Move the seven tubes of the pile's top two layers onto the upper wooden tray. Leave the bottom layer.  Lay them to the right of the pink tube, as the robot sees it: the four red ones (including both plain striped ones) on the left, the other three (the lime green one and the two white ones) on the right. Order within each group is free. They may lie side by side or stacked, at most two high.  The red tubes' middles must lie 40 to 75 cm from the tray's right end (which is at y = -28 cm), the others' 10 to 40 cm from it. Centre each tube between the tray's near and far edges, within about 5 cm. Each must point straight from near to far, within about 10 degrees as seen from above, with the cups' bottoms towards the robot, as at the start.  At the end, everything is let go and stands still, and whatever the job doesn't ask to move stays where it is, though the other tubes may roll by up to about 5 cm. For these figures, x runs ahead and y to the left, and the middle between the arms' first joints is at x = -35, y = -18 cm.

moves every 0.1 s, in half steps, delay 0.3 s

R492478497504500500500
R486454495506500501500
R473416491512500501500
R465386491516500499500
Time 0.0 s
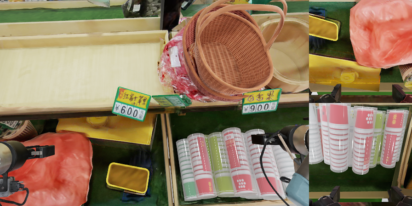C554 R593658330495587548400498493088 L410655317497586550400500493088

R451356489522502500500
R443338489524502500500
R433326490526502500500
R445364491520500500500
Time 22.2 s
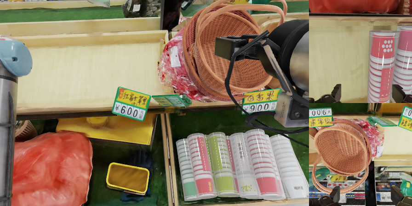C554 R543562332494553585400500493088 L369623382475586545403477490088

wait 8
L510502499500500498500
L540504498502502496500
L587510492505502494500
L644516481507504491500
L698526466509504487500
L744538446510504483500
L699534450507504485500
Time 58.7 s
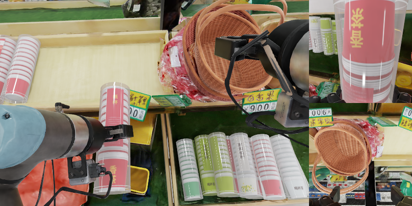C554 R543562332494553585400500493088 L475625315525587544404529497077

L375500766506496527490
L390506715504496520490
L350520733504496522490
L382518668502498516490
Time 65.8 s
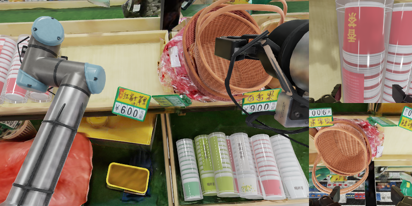C554 R543562332494553585400500493088 L394640399450576542414452486088

L546416392502504480500
L534440419501502486500
L523462446501502490500
L515478469
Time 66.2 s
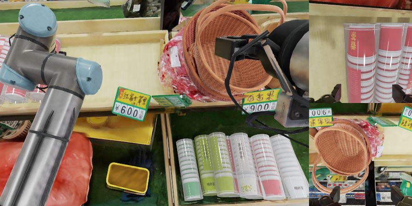C554 R543562332494553585400500493088 L400629389455579543411456487088

L509490487
L505494494
L504498498
hold
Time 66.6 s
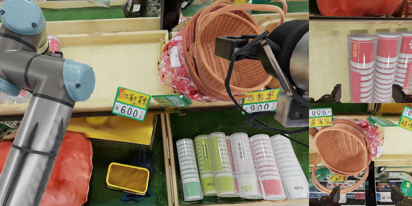C554 R543562332494553585400500493088 L403623381460581543409461487088

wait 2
L514502495
L544508484503502494500
L588518462507502487500
L637534434510506479500
L682550402513508471500
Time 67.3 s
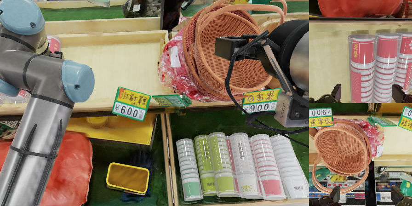C554 R543562332494553585400500493088 L404623380460581544409462487088

L715572367513510463500
L673562388511508469500
L679580366509508465500
L679598344508508461500
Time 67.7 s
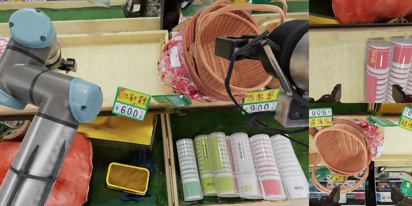C554 R543562332494553585400500493088 L418626373467582547406469488088

L640582372505506468500
L644602351503508464500
L638620336500508462500
L635640320496510457500
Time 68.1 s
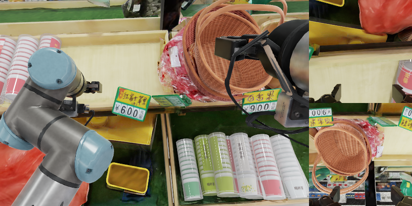C554 R543562332494553585400500493088 L443637355483583552401486491088

L604616357497508466500
L589620360495506467500
L574616372493506471500
L563610385492506475500
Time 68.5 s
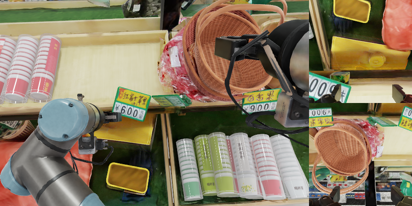C554 R543562332494553585400500493088 L458648338496585553400500493088

L547590408494504479500
L530564439495504486500
L517538463497502492500
L510522481
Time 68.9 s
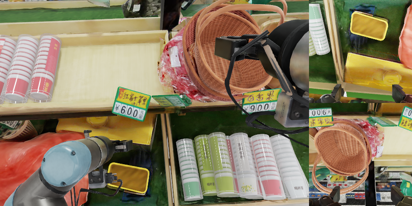C554 R543562332494553585400500493088 L468664321510586551401513496088

L505510492
L502506496
hold
hold
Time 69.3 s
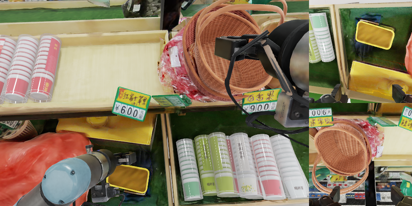C554 R543562332494553585400500493088 L470668316513586549401517497088

hold
L506498503
L523492508
L548482519
L581470532498502500500
L616460545496502502500
L653456558494504501500
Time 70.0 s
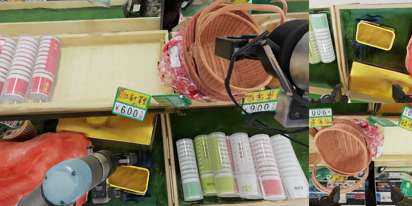C554 R543562332494553585400500493088 L472668317513586549402517497088

L691456568494504501500
L726464575494504501500
L760476578494504501500
L709486560494504501500
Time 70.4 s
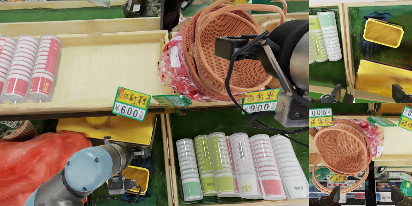C554 R543562332494553585400500493088 L484664321513587548401517498088

L729504560494504501500
L752524558494504503500
L705524545496504502500
L737544544496504504500
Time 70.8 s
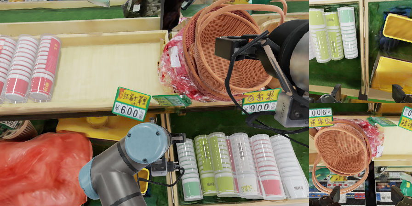C554 R543562332494553585400500493088 L514660331514588545401516499088

L762568538494504503500
L712560530496504502500
L739586526494504503500
L755612518494504503500
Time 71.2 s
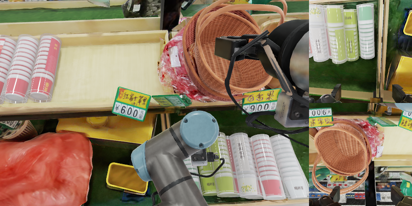C554 R543562332494553585400500493088 L538663336513589543401515500088

L704594511
L723620505496504504500
L727642495496504504500
L681616495
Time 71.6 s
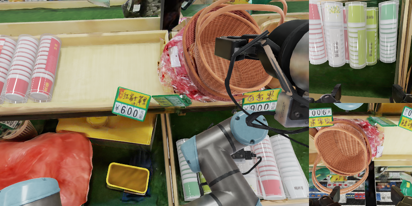C554 R543562332494553585400500493088 L567673339513591541401513501088

L688636487
L685650481496502502500
L685664473496502504500
L676668468
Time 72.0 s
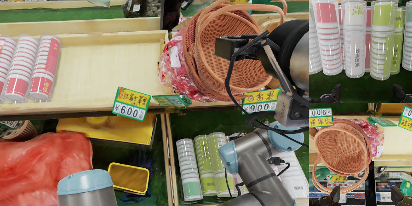C554 R543562332494553585400500493088 L595689339512591539401512503088

L654658466496504504500
L623636469
L589604476
L556568485
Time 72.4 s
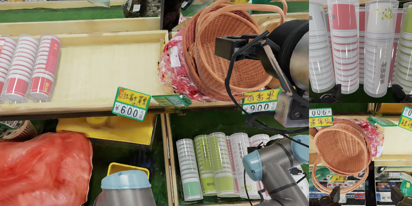C554 R543562332494553585400500493088 L616707336511592537401511503088

L533542491
L516522496
L508512499
L504506500
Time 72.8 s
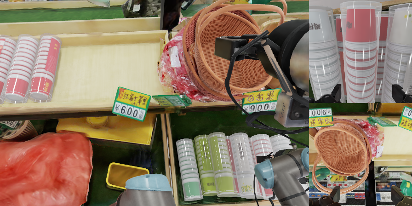C554 R543562332494553585400500493088 L626718333511593536401510505088

L502504500
L502504500
L502504500
hold
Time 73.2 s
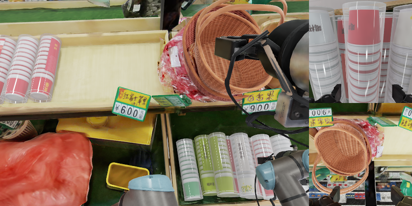C554 R543562332494553585400500493088 L627720333511593536401510505088

L504514500
L504526502
L506536503498498500500
L506544503
L504550502
L504550504496498502500
L502540504
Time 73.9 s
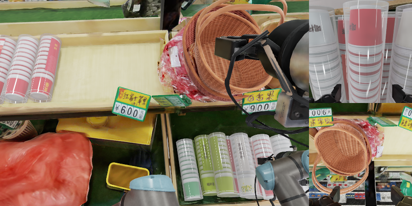C554 R543562332494553585400500493088 L628722333511593536401510505088

L499540506
L502538504
L502542504
L502546504
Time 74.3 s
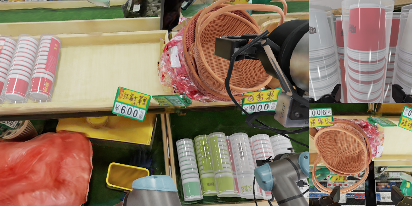C554 R543562332494553585400500493088 L629729333511593534401510504088

L502542504
L502542504
L502544504
L500538504
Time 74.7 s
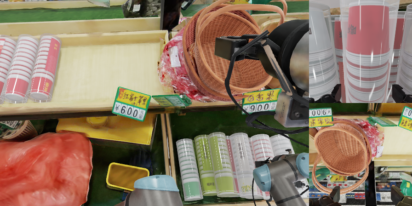C554 R543562332494553585400500493088 L629733333511593534401510504088

L500528504
L498518504
L498510504500500500460
L496502504500500500460
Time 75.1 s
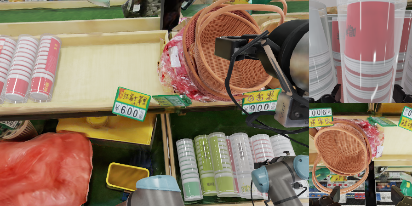C554 R543562332494553585400500493088 L630738334511593534401510504088

L494482503500500500460
L492460501
L486426497500500500460
L483392492500500498460
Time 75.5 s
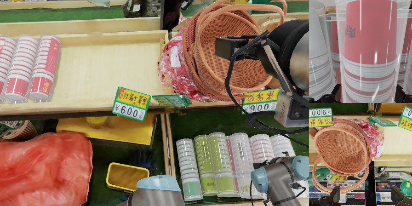C554 R543562332494553585400500493088 L630739334511593534401510504084

L466364473501498492460
L452348455501498488460
L430348435499496484490
L439382446499498488490
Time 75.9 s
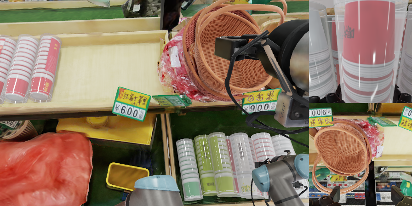C554 R543562332494553585400500493088 L628731333511593534401510503079

L427386439499496484490
L412392436499496484490
L394388430498496482490
L376382428498494480490
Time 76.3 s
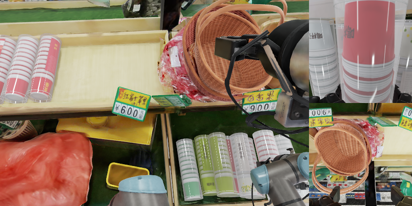C554 R543562332494553585400500493088 L622716327515593534401515502078

L399410444499496484490
L392410448499496484490
L384410451499496484490
L368402452499496484490
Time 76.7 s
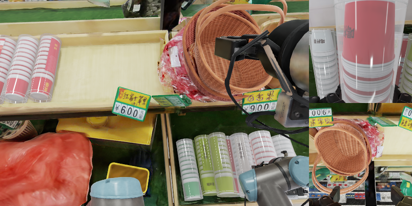C554 R543562332494553585400500493088 L611703319521592534402522500078

L353394456499496484490
L385418467499498488490
L378416471499498488490
L374414474499498488490
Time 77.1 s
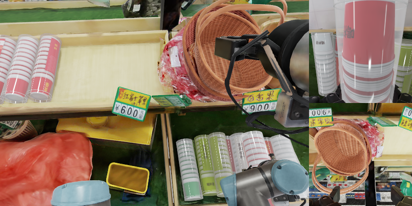C554 R543562332494553585400500493088 L597692313526590534404528499078

L360406477501496488490
L345398482501496488490
L377422488501496492490
L372420492501498492490
